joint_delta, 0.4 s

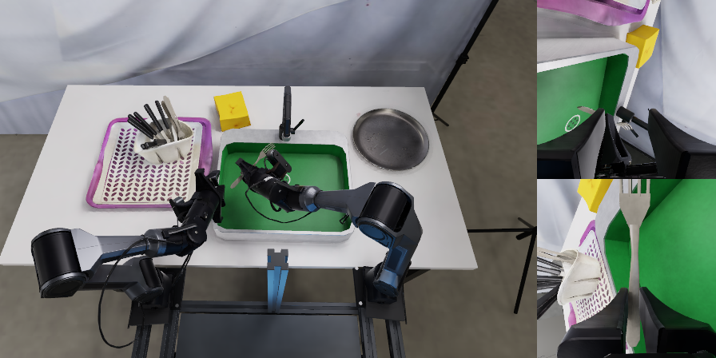R joints 65 105 -55 78 -17 13, 304 58 118, 63 46 -62, -33 -57 -75, 10. L joints -65 71 -20 -82 -44 -57, 255 137 166, 87 -19 -45, 48 20 85, 41. Camera -170 3 974, 47 -1 -88, -2 -100 0

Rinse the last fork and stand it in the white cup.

R567491482594396570490 L373612475448375308501
